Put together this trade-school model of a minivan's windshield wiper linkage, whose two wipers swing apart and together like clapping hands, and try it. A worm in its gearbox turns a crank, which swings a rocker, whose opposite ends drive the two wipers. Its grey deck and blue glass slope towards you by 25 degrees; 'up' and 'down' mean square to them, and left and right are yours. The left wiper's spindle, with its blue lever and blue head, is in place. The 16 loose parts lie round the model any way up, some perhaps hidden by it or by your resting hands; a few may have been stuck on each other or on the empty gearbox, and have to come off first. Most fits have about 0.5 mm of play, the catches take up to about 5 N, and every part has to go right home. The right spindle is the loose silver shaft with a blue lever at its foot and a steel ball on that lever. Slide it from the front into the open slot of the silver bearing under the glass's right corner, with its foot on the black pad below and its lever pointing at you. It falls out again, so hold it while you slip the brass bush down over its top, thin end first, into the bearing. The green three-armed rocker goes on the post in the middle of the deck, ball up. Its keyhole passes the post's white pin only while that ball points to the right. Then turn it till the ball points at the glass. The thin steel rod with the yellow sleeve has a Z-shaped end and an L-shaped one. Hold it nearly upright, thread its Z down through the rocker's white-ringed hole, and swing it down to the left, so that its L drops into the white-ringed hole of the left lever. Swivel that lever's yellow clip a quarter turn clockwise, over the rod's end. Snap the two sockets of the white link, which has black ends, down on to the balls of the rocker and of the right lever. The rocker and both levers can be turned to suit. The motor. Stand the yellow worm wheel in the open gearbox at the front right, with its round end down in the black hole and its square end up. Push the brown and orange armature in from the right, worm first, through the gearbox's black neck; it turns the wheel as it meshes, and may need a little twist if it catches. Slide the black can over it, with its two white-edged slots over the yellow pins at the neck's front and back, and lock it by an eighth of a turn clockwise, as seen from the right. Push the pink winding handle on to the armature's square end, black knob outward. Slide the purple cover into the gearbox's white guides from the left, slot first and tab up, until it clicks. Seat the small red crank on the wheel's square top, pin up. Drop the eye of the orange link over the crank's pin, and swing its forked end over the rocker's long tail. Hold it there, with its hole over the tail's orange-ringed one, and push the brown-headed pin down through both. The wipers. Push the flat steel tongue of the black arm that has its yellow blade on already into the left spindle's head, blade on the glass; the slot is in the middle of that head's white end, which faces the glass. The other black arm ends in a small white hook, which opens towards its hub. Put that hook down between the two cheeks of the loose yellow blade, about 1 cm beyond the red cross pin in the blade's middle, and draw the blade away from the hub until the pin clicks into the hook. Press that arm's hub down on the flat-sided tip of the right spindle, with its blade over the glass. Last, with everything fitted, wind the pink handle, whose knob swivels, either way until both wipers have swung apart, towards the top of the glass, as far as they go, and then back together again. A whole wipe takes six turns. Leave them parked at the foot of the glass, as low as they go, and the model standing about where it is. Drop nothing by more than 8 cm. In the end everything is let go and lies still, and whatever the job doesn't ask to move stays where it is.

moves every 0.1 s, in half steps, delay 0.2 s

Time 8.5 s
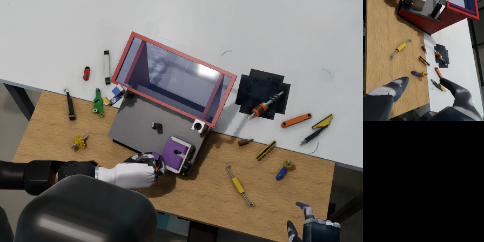C566 R562775318474561575527431567042e555805223 L482805362542533584589500455018e378782341

L489500506
L490500508
L488498508
L486498509
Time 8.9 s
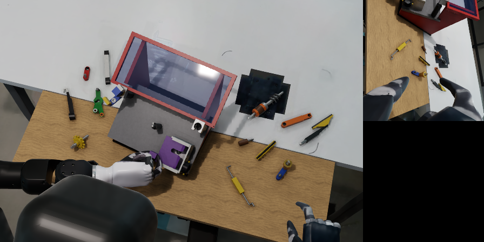C566 R562775318474561575527431567042e555805223 L480805363542533584589500455018e376780341

L485498511
L483498512
L481498513
L479498513
